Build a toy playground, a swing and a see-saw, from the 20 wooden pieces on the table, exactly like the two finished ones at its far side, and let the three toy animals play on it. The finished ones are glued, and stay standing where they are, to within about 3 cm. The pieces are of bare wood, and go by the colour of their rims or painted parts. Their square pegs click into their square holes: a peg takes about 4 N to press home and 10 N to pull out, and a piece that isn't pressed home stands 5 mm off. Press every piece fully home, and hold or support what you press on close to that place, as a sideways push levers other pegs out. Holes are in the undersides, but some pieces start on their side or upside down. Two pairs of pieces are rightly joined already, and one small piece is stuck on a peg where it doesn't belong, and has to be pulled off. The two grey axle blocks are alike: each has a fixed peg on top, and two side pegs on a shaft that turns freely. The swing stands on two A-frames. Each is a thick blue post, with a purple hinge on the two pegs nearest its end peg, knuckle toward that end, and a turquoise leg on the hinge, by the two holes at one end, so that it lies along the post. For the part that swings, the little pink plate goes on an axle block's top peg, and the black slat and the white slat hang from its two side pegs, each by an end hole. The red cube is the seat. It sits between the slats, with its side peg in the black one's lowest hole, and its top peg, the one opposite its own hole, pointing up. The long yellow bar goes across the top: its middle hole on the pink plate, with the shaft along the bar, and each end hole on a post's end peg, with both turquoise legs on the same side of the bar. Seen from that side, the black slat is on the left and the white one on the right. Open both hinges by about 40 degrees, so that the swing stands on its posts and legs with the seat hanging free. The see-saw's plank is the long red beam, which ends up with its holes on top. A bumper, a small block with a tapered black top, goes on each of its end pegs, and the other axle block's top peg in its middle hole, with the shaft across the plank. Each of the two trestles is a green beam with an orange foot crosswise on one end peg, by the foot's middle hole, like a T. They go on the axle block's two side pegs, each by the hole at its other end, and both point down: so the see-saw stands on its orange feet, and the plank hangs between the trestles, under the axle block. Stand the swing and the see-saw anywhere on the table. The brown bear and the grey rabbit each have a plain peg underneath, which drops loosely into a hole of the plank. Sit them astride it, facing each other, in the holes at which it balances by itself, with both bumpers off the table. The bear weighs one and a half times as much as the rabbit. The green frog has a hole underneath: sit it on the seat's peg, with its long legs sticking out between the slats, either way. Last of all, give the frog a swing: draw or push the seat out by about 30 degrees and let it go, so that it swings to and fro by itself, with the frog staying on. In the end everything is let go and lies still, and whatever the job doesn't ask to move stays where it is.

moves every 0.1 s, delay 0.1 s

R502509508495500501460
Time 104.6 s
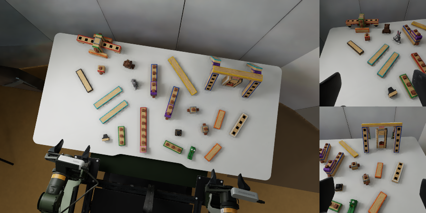C584 R564749216512550586598505483100 L416756243517553583598503479100

R503519517489500502460
R505528525484500504462
R506531530482500504481
R506521523488501503493
R507520524488501502500
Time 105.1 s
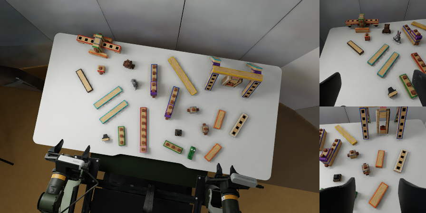C584 R564758222509566575598507483049 L416756243517553583598503479100

R508522527485501502500
R507518524488501502500
R508516528489501501500
R508514533490500502500
R508514538489501502500
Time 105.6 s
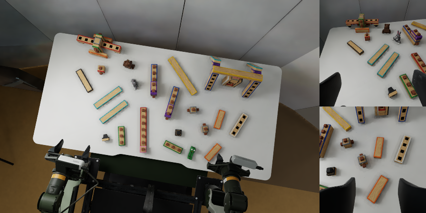C584 R567767231507580560598506480049 L416756243517553583598503479100

R509519537488501502500
R508524535485502503500
R507520526488502502500
R506525522487502503500
R505531519484502503500
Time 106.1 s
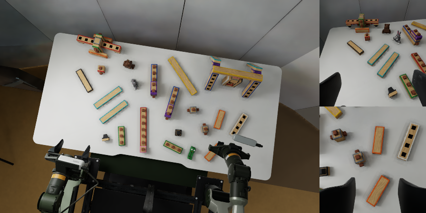C584 R569777242503591541597507477049 L416756243517553583598503479100

R504523515489502502500
R504525516488502501500
R506529519487502501500
R506529519488502501500
R506530522489502501500
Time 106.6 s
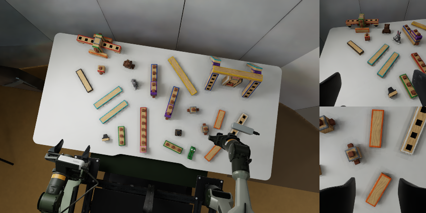C584 R570789247500598521596505473049 L416756243517553583598503479100

R506531525490502500500
R506533529490502500500
R506533532492502500500
R506530532494502499500
R506526530496502499500
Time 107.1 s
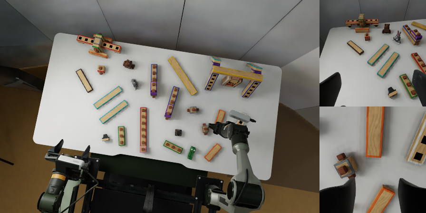C584 R572802256499600505595502470049 L416756243517553583598503479100

R505520524497501499500
R505517519
R504515515
R503514513
R503512512500501499500
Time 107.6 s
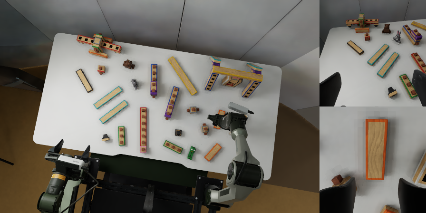C584 R573811264499600500595501468049 L416756243517553583598503479100

R503510510
R502509509
R502509509
R502509509
R502507509
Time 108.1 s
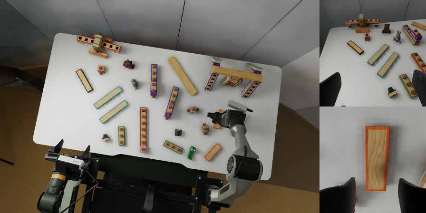C584 R574815267499600500594501467049 L416756243517553583598503479100

R502505507
R502503505
R502501504
R502501503
R502501503
R502501503
R502501503
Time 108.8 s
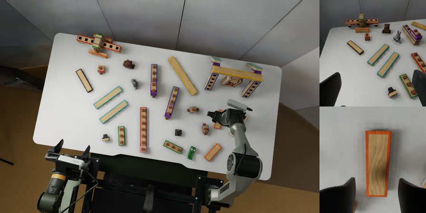C584 R574816268500600500594500467049 L416756243517553583598503479100

R501501502
hold
hold
hold
R500506500
R500510501
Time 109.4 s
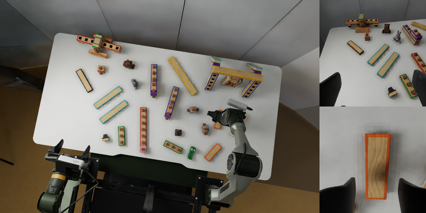C584 R574816268500600501595500467049 L416756243517553583598503479100

R500513501
R500509500
R500508499
R500507499
R500509499
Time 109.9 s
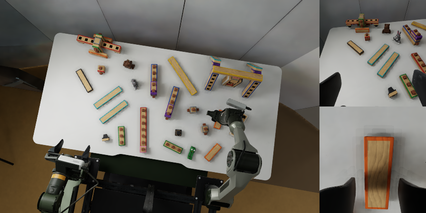C584 R574820269500600501595500467049 L416756243517553583598503479100

R500510498
R500510498
R500507498
R500504497
R500502497
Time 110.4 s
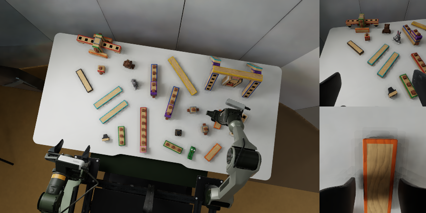C584 R574823269500600501595500467049 L416756243517553583598503479100

R500501497
R500501496
R500501496
R500501497
R500501497
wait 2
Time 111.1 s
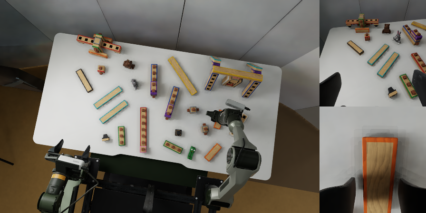C584 R574823269500600501595500467049 L416756243517553583598503479100

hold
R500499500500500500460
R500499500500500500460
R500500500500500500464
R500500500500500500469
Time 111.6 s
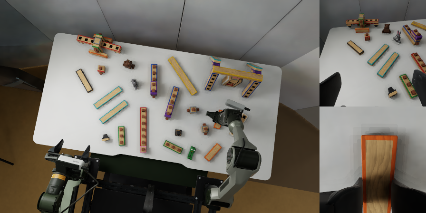C584 R574823268500600501595500467031 L416756243517553583598503479100

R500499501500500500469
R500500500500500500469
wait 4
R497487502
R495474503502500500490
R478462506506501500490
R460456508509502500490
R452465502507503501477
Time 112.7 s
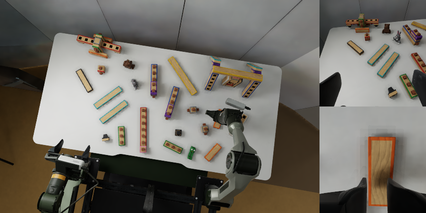C584 R571816271501600505594501467013 L416756243517553583598503479100

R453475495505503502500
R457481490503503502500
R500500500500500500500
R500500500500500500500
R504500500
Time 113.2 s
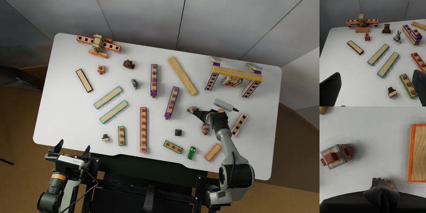C584 R558809270500599511594504465000 L416756243517553583598503479100

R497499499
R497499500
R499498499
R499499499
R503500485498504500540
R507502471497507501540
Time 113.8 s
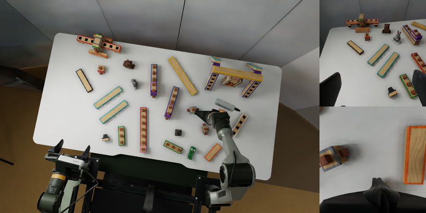C584 R558809270500599511594504465005 L416756243517553583598503479100

R507502474498507501538
R508502472498508500519
R509501471499510501506
R510501469499510501500
R510502465499511500500
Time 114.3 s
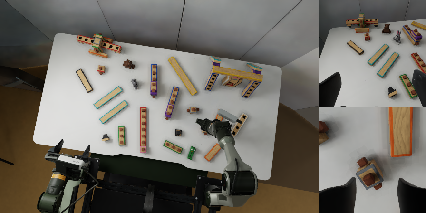C584 R560810257500600505590502456048 L416756243517553583598503479100

R509503463499512500500
R508503465499512501500
R508503466499511501500
R507502469499511500500
R505502472499510500500
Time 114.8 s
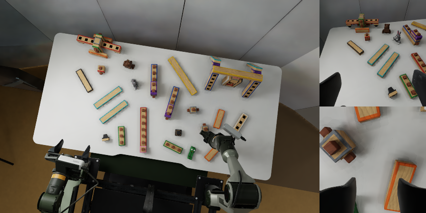C584 R563811241501600501583500444048 L416756243517553583598503479100

R504502477500509500500
R504504482500507500500
R504505487501506500500
R503505491501505500500
R503505493501503500500
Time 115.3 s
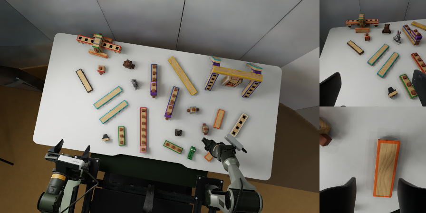C584 R564813231501600499577499436048 L416756243517553583598503479100

R502504494501503500500
R502504494501503500500
R502504494501503500500
R502504495
R502503497
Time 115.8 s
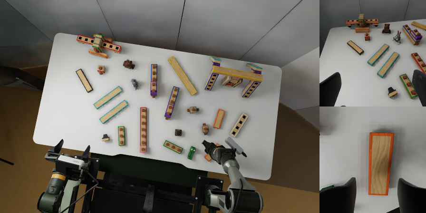C584 R564814228501600499574499433048 L416756243517553583598503479100

R502501499
hold
hold
hold
hold
hold
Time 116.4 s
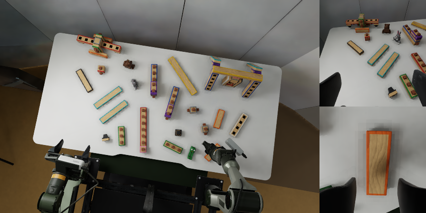C584 R564815227501600500574499433048 L416756243517553583598503479100

hold
hold
R501507501
R501512502
R501515501500501500500
R501512500
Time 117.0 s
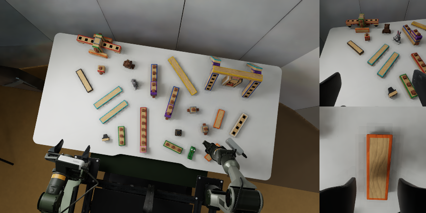C584 R565817228501600501574500432048 L416756243517553583598503479100

R501511499
R501511499
R500512498
R500512498
R500511498
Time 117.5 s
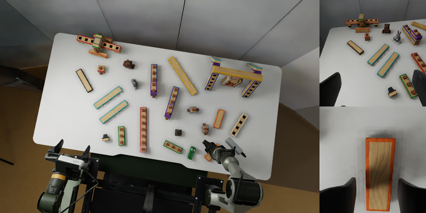C584 R565821229501600502573500432048 L416756243517553583598503479100

R501510498
R500507498
R500505497
R499503497
R499503497
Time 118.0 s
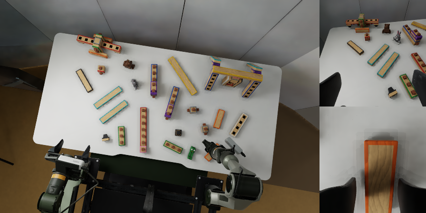C584 R566822229501600502573501432048 L416756243517553583598503479100

R499503496
R499503497
R500502497
R500501498
hold
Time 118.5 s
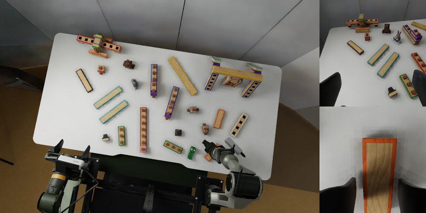C584 R566823229501600501573500432048 L416756243517553583598503479100

hold
R500500500500500500460
R500500500500500500460
R500500500500500500465
R500500500500500500469
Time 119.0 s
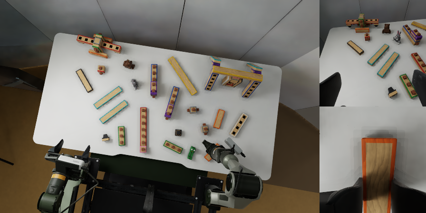C584 R566823228501600501573500432031 L416756243517553583598503479100

R500500500500500500469
R500500500500500500469
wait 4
R500488503501500500490
R499476506503500499490
R492465522508498499490
R484460536513497500490
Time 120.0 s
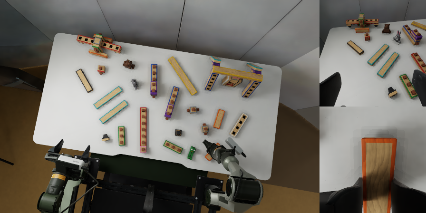C584 R566819230502600503574501432031 L416756243517553583598503479100

R476464540513496501490
R470469536512496502490
R467474530509496503490
R477482519506498502490
R474484514504497503490
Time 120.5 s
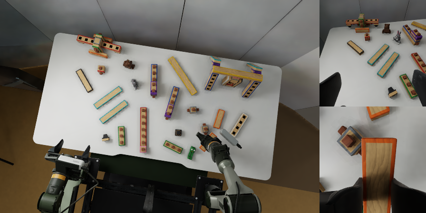C584 R556809243500598518578511438031 L416756243517553583598503479100

R467485511503496503490
R459483512503494504490
R455486507501494503490
R454490499498494503490
R454494493496494502490
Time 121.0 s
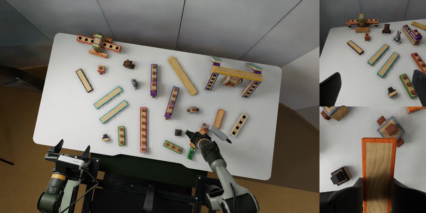C584 R540804246495598520583516447031 L416756243517553583598503479100

R469498494496496501490
R473503487494496499490
R474507482493496498490
R473509478492495497490
R477507482493496498490
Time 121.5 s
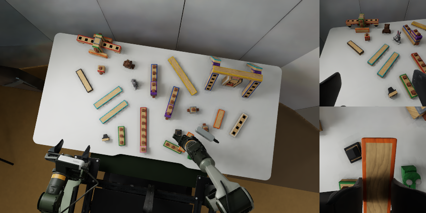C584 R530806241495599513587511452031 L416756243517553583598503479100

R485508486494497497490
R490509489495498497490
R494510490496499498490
R495508492496500498490
R495506494497500499490
